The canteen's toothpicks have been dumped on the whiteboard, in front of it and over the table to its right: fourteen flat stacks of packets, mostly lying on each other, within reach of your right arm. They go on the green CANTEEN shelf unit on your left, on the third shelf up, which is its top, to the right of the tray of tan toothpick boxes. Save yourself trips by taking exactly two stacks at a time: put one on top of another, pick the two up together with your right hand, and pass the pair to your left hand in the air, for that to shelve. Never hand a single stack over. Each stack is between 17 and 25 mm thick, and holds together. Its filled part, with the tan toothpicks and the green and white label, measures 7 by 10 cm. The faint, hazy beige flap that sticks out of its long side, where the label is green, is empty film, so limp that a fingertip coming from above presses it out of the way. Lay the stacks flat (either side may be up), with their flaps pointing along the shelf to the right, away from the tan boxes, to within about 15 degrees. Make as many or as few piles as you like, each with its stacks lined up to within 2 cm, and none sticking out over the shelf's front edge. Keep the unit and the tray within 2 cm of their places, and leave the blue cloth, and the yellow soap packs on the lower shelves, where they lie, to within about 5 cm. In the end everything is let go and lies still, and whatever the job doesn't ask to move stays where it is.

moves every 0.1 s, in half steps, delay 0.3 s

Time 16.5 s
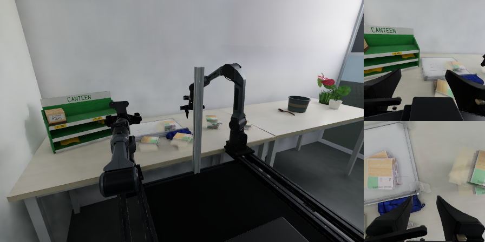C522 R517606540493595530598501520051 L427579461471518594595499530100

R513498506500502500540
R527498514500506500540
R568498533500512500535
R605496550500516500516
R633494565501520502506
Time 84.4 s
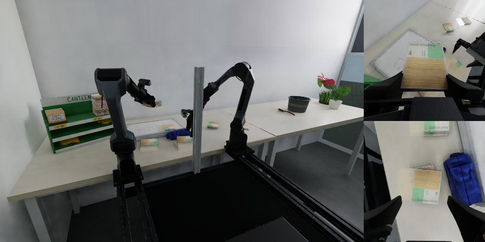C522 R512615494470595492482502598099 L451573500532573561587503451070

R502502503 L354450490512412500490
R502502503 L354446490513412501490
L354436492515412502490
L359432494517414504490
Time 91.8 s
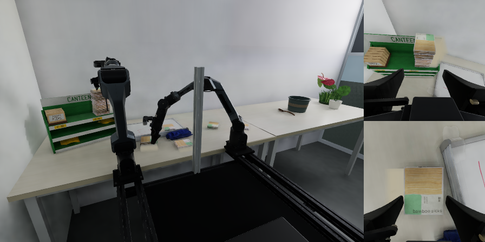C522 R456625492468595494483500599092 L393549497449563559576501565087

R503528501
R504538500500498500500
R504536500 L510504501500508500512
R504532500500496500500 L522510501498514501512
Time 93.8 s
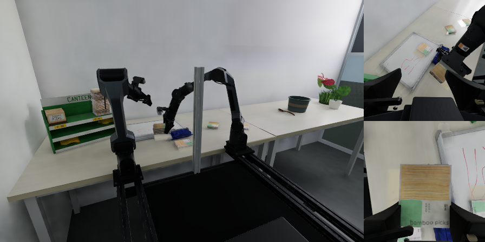C522 R478612500465593490477502597070 L448572501538570560580507441099

R596454529499490510490 L579534495493556500500
R567464517498492508490 L556526496493540500500
R535476504499494506490 L530514495494520499500
R514482496498496504490 L514510496494510499500
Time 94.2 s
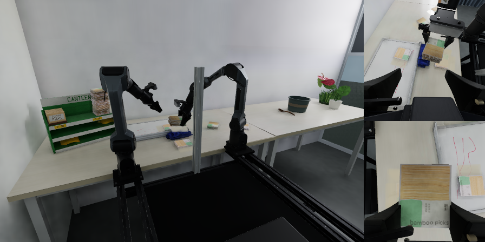C522 R500604509459591488473501596070 L466580501558573536549505413099

R503486493 L506508494496504498500
R500488493 L503506493
R501488494 L503506493
R500486496 L503506493
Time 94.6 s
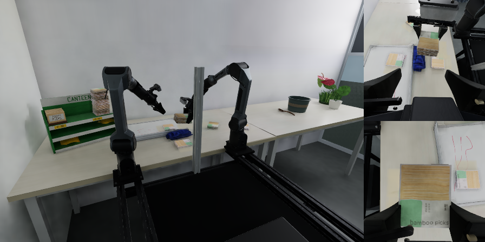C522 R506601511458590487470500595069 L471582501561574528538504408099

R500490496 L501506494
R500494496 L502506496
R499496498 L501504497
L499504498
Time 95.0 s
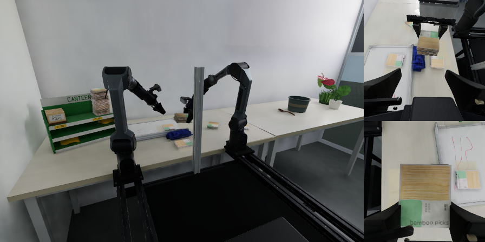C522 R506600511458590486470501595069 L471582501562574528537504407099

hold
hold
hold
hold
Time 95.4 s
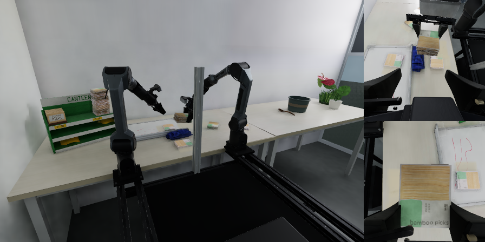C522 R506600510457589486470501595069 L472582500562573527537503407099

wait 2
L514502503498502501500
L529506508
L567512520498506504500
L598516533500506507500
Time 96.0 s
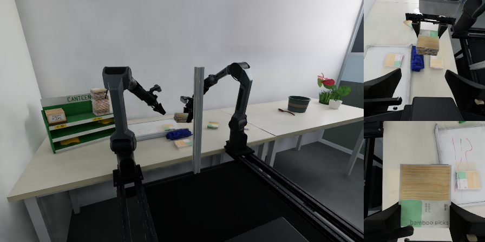C522 R506600510457589486470501595069 L472583500562574526537502407099

L609524543503504508500
L606534545503502508500
L579548540504500507500
L556554533505498504500
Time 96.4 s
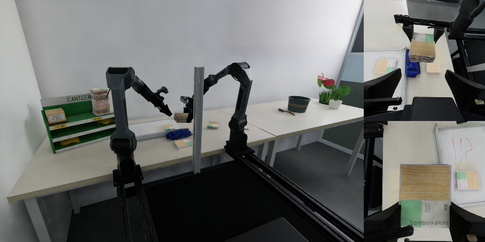C522 R506600510457589486470501595069 L484586501563575519531498405099

L533548526507498503500
L524536523507498500500
L512520516507498500492
L507508512506498501492
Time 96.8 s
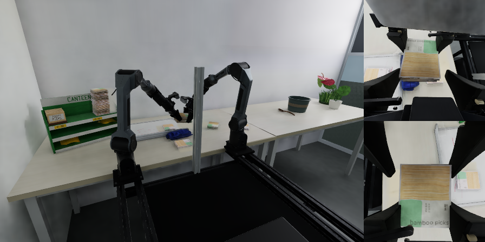C522 R506600510457589486470501595069 L496595505561577517529497404099

L503500508506498501485
L503498508504498502485
L503498508504498502485
L503496508504498502485
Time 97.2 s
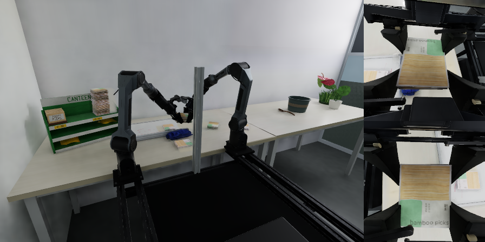C522 R506600510457589486470501595069 L498599506561577518530499405090

L501496506503498501485
L501496502503500501485
L501498502503500501485
L501498502503500501492
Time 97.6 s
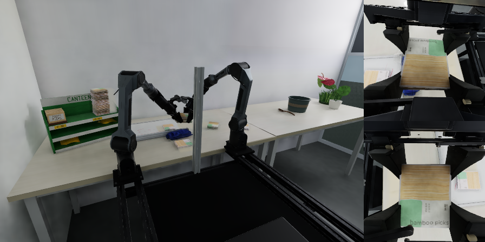C522 R506600510457589485470501595069 L498599507561577519531500405071

L503498501502502499492
L503498501502502499492
hold
R500500500500500500532
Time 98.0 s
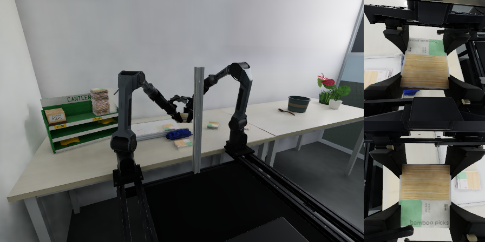C522 R506600510457589485470501595069 L498599507561577519531500405069

R500500500500500500532
R500500500500500500521
L495496503
L496496505
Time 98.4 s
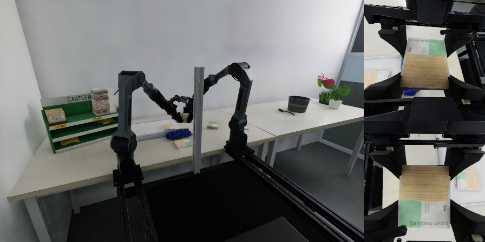C522 R506599510457589486470501595088 L499599507561577519530500405069

L496496505
L498496504
L487484499
L476470496
R513506506499506498500 L448440485500496500490
R526508512499514498500 L425416471498494501490
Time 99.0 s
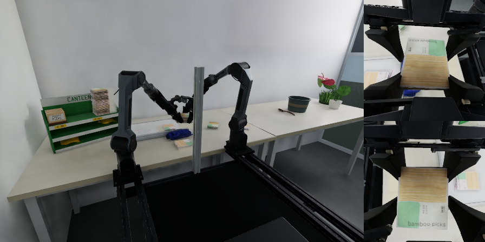C522 R506599510457589486470501595099 L499600507561577519529501404069

R561514526498532497500 L390424460500474500490
R593528536496548493500 L367440453501454497490
R617536547495562492500 L355466454501436494490
R627532555496570493500 L352490456501430497490
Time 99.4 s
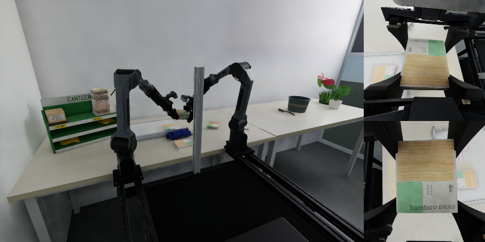C522 R508598511455589488475501597099 L490592506559578523533503406070

R630530558497574495500 L351500461502424496490
R632528557497574495500 L348500465505424497490
R634528555496574493500 L347500463505422497490
R634528555496572493500 L347498463505424497490
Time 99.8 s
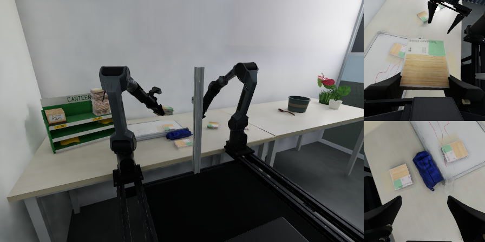C522 R526603519456590500509504600099 L466585498550576541562503421070

R634530553496572493500 L348498461505424497490
R634530553496572493500 L348498461505424497490
R635530550494574494500 L350500460506424499490
R635534550491574494500 L349500458506424499490
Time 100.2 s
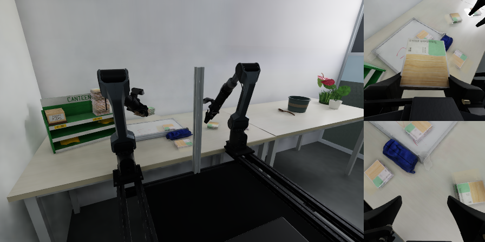C522 R547607528462591516549506587099 L441585492528574561589504454070

R636534547491574494500 L347500459506422499490
R636532552494574494500 L346498457505422497490
R637528553496574493500 L345496456506422499490
R638528555496574493500 L345498456506424499490
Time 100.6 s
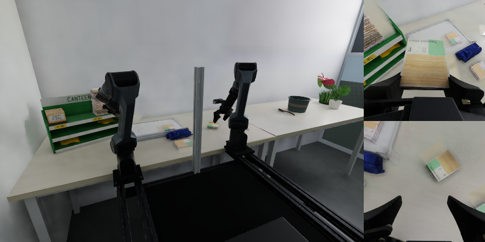C522 R568611537473592527580506559099 L415585486500572569600504495070

R637526553496574493500 L349498458506426499490
R637526553494574494500 L351492461507428500490
R632526549495570496500 L382490470507444500490
R626524546497568495500 L412492477506458501490
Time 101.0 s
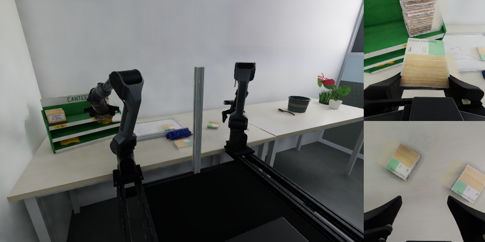C522 R589615546488594532598505521099 L391586479473571565593503537070

R597520534497552495500 L449494487502478503490
R569514523498538497500 L472496494499488503490
R540510511498518497500 L485494498
R521508503499508498500 L489494497
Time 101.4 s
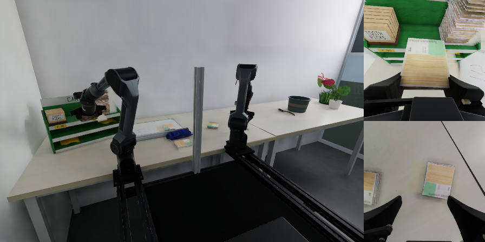C522 R609619554503595531598503482099 L374585474455570556578499563070

R512506500 L489494497
R509504499 L490494499
R507504500 L490494499
R507504500 L493496500
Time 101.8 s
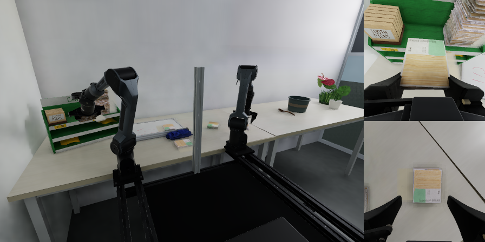C522 R615620556508595530596502470099 L373586473454570555576499565070

R507504500
R504502500
hold
hold
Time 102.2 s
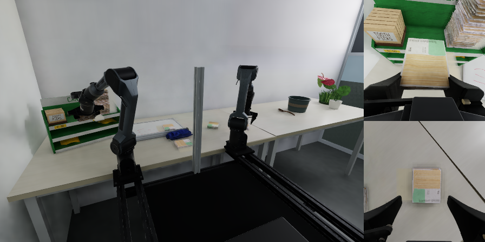C522 R615620556508595530595502470099 L371585473453569554575501566070

hold
hold
R502514503 L490500511
R504528507 L482502523
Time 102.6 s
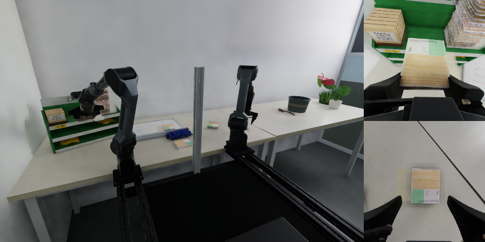C522 R616621556508595530595501470099 L371585473452569554575501566070

R504546507 L458502550504500502490
R503558508 L441504575505502504490
R499552503 L424504593506502506490
R496546498 L419502600506500506490
R495528496498500501492 L430512588505500504490
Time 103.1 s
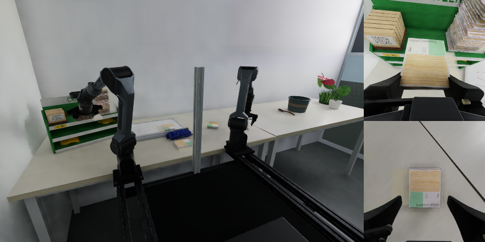C522 R617625558509595530595500470099 L366586478452569554575500566070

R495514496498500501492 L445522574
R494506494498500501485 L469528545
R494504494498500501485 L487526525
R494486494498500501485 L500512512501502502519
